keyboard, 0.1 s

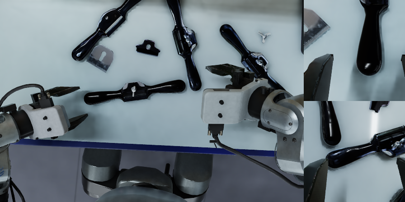R 109 581 -103, -55 83 11, 4 -11 99, 51. L -135 645 -152, 74 66 16, 22 -1 -97, 51. Camera 704, 1 97 -22, 100 -1 0

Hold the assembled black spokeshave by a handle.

R> a13 f5 s3 i2 q7 l3 x1 L> d2 f1 x1
